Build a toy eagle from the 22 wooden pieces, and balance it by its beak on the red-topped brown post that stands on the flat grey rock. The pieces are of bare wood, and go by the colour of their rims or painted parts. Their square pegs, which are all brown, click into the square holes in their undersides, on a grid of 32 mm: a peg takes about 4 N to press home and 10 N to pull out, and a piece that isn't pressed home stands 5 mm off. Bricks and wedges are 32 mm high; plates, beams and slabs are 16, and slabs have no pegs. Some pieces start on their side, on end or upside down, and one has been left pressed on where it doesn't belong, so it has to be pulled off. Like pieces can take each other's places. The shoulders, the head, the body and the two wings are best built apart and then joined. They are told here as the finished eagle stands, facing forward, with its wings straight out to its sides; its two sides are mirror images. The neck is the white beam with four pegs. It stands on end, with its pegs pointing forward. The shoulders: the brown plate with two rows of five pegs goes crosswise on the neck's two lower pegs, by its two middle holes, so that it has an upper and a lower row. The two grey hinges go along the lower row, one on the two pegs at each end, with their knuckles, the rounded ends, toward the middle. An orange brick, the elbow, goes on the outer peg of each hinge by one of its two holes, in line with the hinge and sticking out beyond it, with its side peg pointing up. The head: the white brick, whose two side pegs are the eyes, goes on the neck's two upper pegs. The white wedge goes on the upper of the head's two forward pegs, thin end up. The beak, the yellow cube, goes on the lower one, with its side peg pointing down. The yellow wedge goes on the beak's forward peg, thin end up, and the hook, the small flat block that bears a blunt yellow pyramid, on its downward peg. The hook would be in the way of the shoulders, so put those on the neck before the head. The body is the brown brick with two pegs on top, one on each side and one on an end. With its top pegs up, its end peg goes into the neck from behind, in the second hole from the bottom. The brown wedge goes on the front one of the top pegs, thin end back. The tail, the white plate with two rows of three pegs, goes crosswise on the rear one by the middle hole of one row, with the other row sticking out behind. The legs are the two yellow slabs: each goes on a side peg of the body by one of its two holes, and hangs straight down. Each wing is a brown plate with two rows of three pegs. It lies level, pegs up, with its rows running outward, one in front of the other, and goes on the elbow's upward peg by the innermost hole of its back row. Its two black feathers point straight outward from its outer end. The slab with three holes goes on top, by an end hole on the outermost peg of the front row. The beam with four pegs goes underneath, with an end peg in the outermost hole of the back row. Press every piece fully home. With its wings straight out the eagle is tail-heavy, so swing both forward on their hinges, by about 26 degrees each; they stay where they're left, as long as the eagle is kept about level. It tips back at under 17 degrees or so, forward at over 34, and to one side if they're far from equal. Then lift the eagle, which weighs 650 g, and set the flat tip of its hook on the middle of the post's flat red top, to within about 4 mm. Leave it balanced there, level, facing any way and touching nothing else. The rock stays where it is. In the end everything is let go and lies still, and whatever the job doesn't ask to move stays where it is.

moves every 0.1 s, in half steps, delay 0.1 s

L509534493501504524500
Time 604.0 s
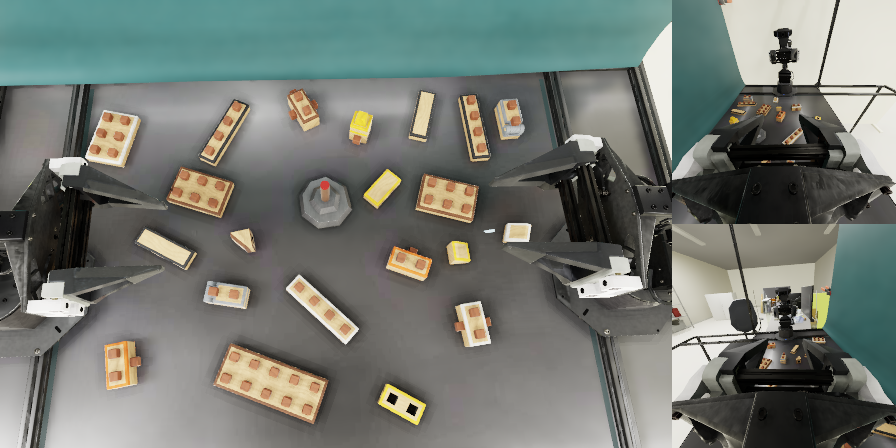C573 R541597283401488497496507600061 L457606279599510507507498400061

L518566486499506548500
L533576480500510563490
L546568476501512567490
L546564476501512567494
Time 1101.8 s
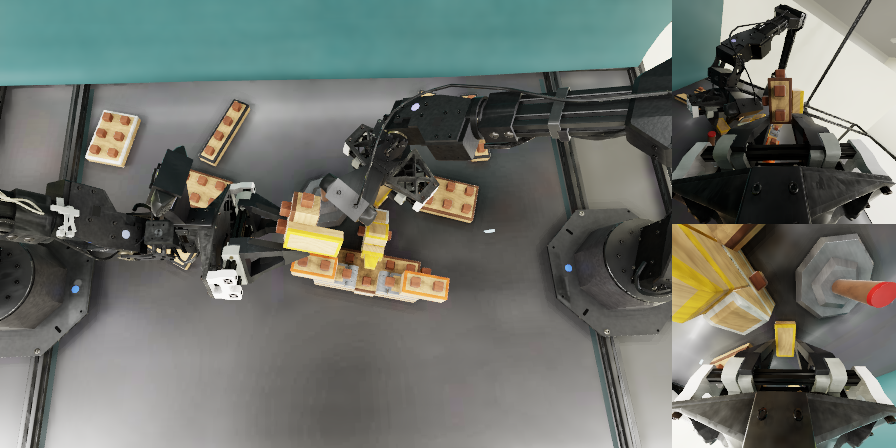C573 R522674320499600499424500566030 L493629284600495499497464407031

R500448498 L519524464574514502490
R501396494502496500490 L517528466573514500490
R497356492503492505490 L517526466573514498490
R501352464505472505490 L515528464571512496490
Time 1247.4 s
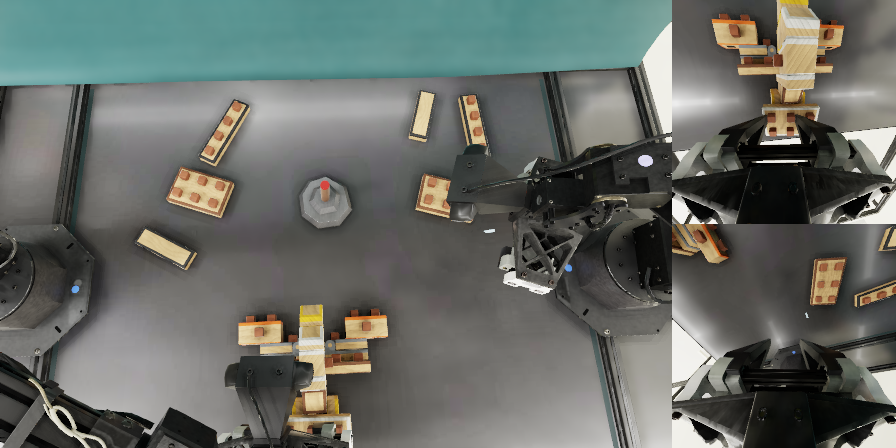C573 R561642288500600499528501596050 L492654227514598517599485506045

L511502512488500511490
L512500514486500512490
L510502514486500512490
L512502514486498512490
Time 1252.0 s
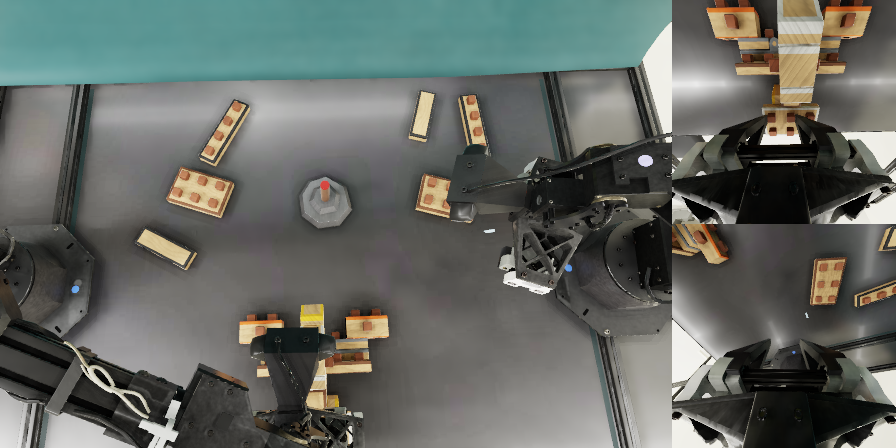C573 R561642288500600499528501596050 L492656228501600502600499506045

L492534501501500520490
L488538502498500514490
L486542502499500508490
L500500500500500500490
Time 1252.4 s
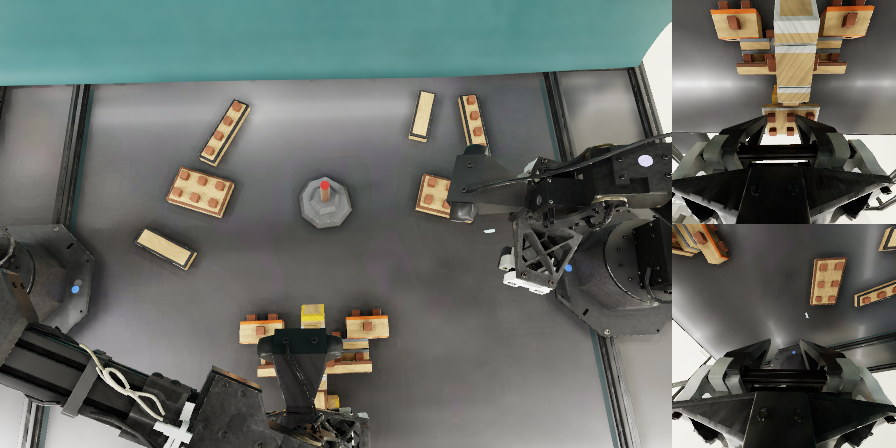C573 R561642288500600499528501596050 L493656228497600501600503506045

L500500500
L498508502
L500508502
L498506502500500502514
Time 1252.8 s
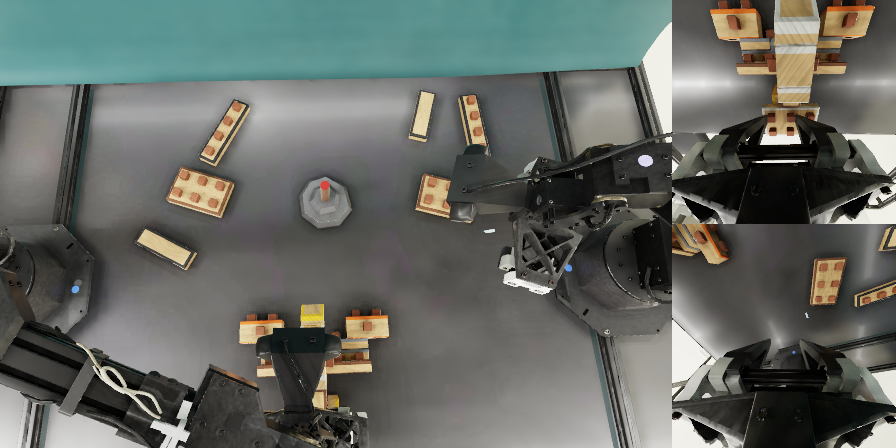C573 R561642288500600499528501596050 L492656228497600501600502506045

L498508502500500502512
L498506502502500502509
L500508502
L500506502
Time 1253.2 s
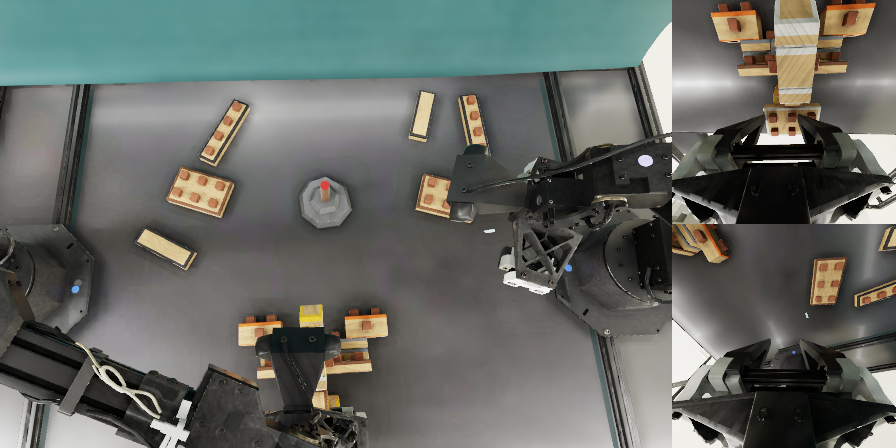C573 R561642288500600499528501596050 L492655228497600501600503506055

L500508502
R488500511502514500500 L500474502
R479504523504528501500 L500438502
R457504547510550501500 L488400498
R442506567514566504500 L477374493
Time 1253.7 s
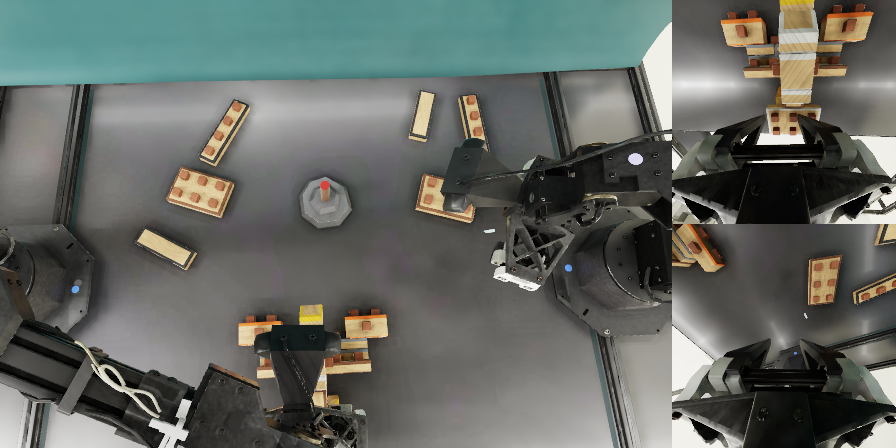C573 R560642290501600501538499592050 L491652229494600503600506506055

R437510580516574504500 L488394484497500494500
R438514584516576504500 L501428480497500494500
R443516591515576506500 L511476479497502494500
R447518596515574508500 L519502482497502494500
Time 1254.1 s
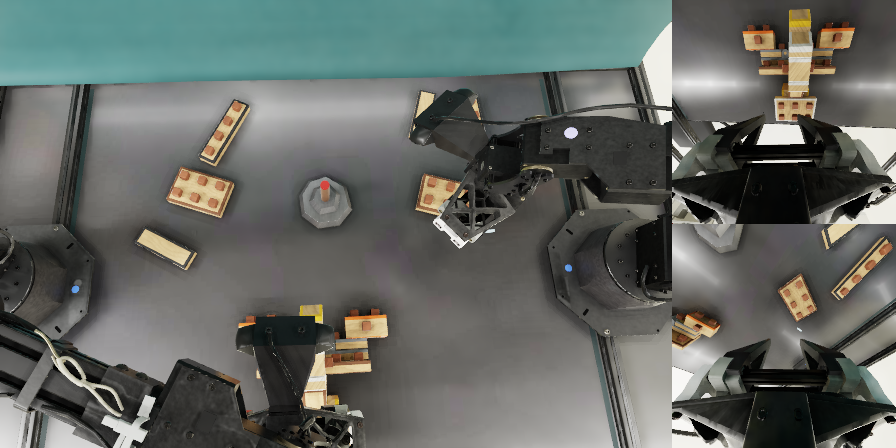C573 R549645302502600509575492565050 L489640230494600503600506507055

R448522602517576510500 L516516486
R454526603517576510500 L514516488
R459528607517574510500 L509510491
R465530610517574510500 L507508491
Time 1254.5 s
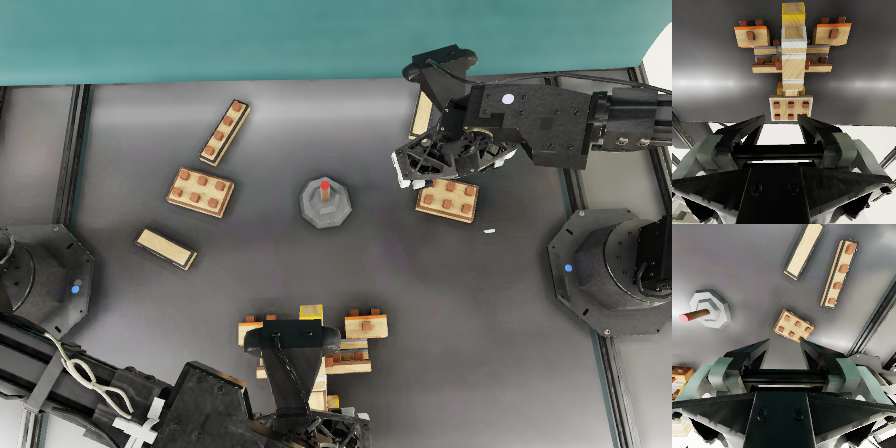C573 R541651319504599516597492522050 L492642229496600502600504507055

R473534607517568510500 L503504492
R479534598517562510500 L501504494
R491538569511538508500 L501502494
R500542546507516505500 L499500492
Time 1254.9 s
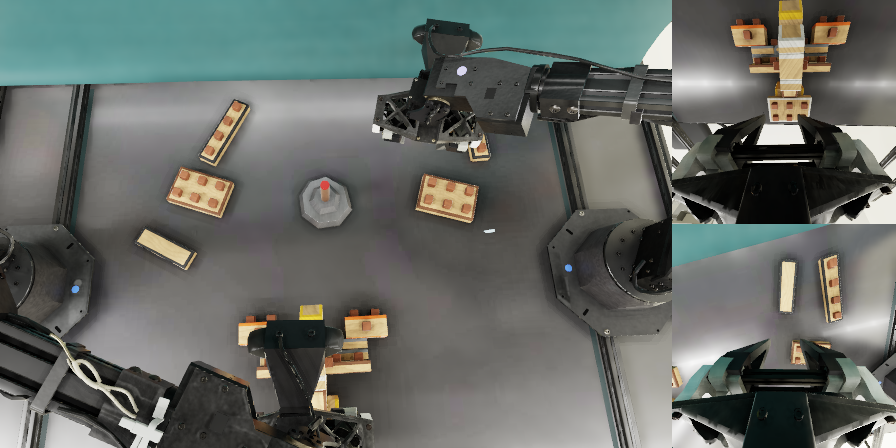C573 R536659335508597522598497480050 L492643229497600502600503507055

R508536529504504503500 L499500492
R511532522 L499500494
R516526516 L499500494
R515522512 L501498496
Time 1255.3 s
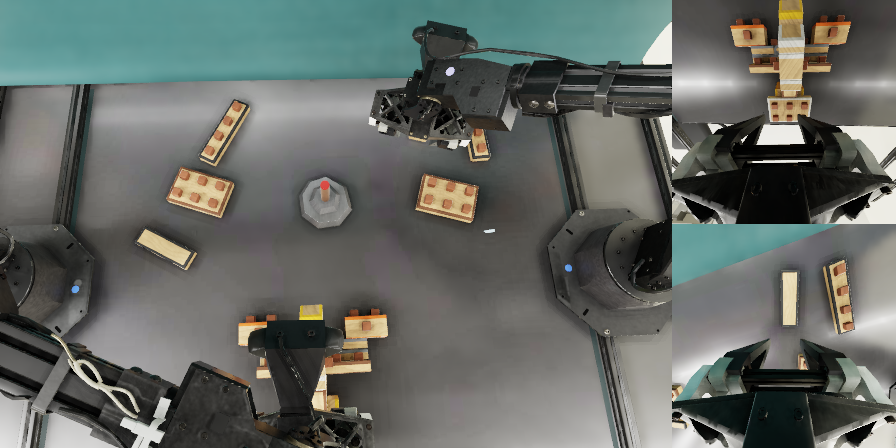C573 R536665340507597524597499476050 L492643229496600502600503507055

R513514510 L499498492
R513510508 L499498492
R511502508 L499498494
R508500503 L499500494
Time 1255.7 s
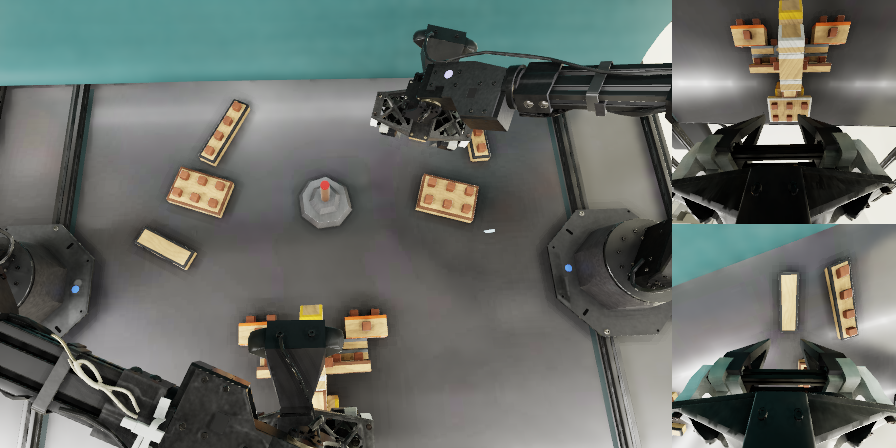C573 R536668342507597524597499476050 L492643229496600502600503507055

R508498503 L497500494
R510498503 L499498492
R510498501 L499498492
R510496503 L501498494
R508496503 L501498494
R510496503 L499498492
R510498503 L499498492
R508496503 L501498494
R508496503 L499498494
R510496503 L501500494
R510496503 L499500494
R510496503 L499498494
R508496503 L499498494
R510496503 L499498494
R508496503 L499500492
R508496503 L497498490
R510496503 L499498492
R510496503 L499500494
R508498503 L499500492
R510494503 L499496492
R510496503 L497498492
R510494503 L499500492
R508496503 L499498492
R515506510 L497498492
R522518517502500498500 L499498492
R522520517 L499498492
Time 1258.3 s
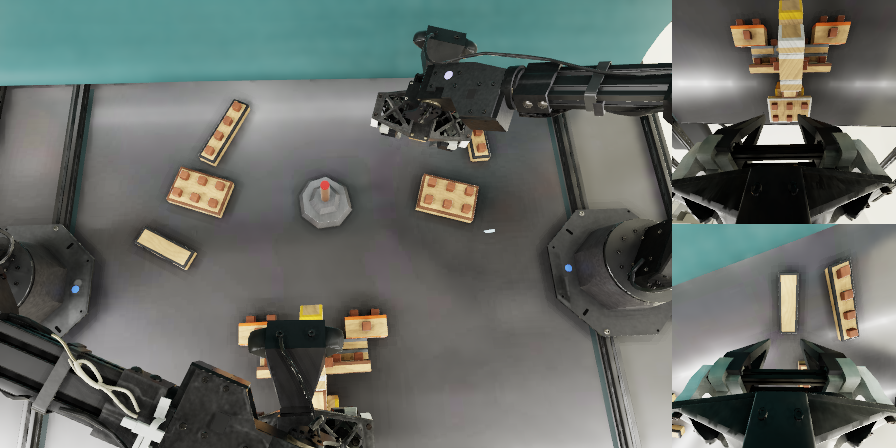C573 R537670342507597524597499476050 L492643229496600502600503507055

R518518515 L499498494
R513516508 L499498492
R509512507 L499498492
R511508506 L501498494
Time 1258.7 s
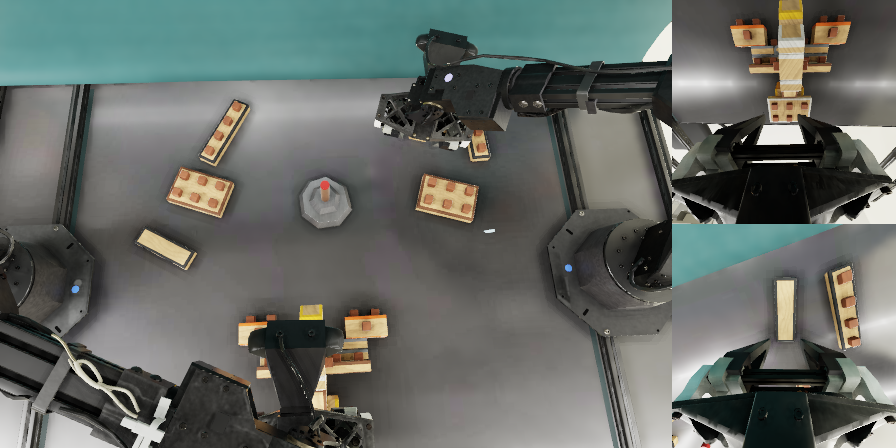C573 R538674344507597524597499476050 L492643229496600502600503507055

R511504506 L499498494
R510500503 L499498492
R510500503 L501498494
R512500502 L501498494
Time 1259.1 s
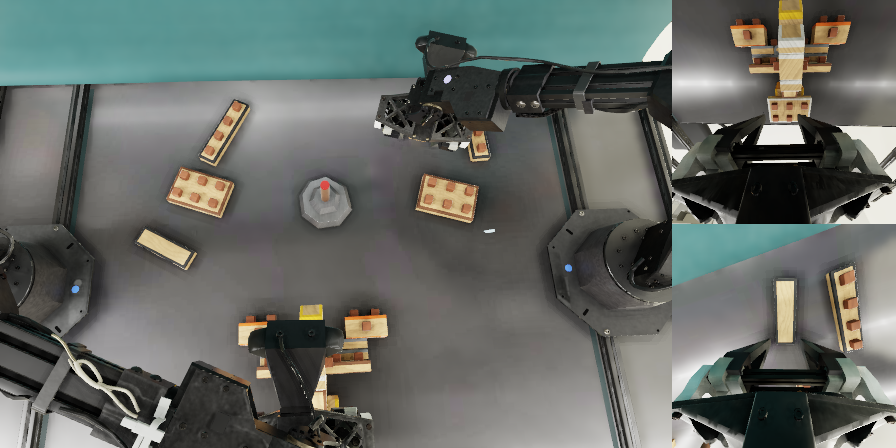C573 R539675345507597524597499476051 L492643229496600502600503507055

R510496503 L501498494
R510496503 L499498492
R510496503 L501498494
R508496503 L499500492
R506496503 L499500494
R508496501 L499500492
R510496503 L501498492
R510496501 L499498492
R510496501 L499498492
R510496501 L499500492
R508496503 L499498492
R510496503 L499498494
R508494503 L497498494
R504494503 L501498494
R506494503 L499498494
R504496503 L501498494
R504494501 L499498492
R506494501 L501498494
R504494501 L499498492
R502494502 L499498494
R504494503 L499498494
R504494503 L499498492
R502494500 L501500494
R500494502 L499498492
R499494504502500500460 L499498492
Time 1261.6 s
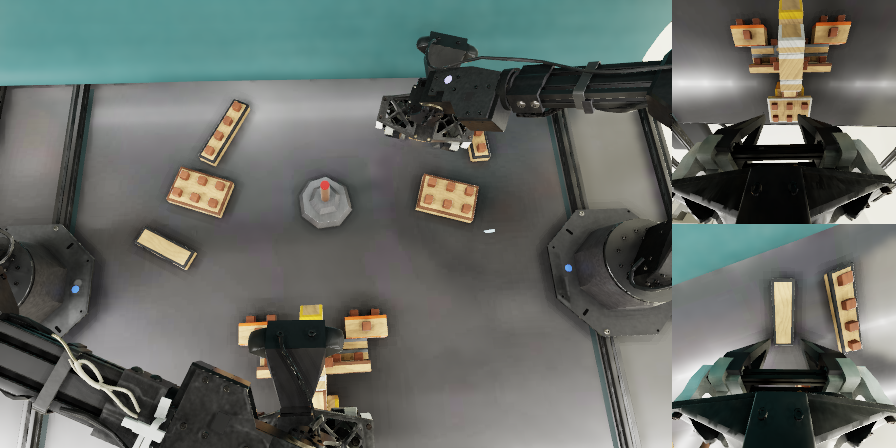C573 R539675345508597524597498476051 L492643229496600502600504507055

R501492504502500500460 L499498494
R500494502502500500464 L499500494
R500494502502500500470 L499496494
R502494502502500500471 L501496494
